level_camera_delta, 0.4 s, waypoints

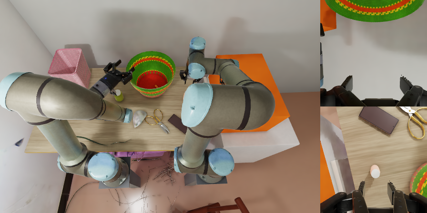R 174 864 643, 0 100 0, -98 0 20, 44. L -183 664 617, 57 0 82, -82 0 57, 87. Camera 1082, -1 88 48, 100 1 0

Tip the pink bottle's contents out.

done
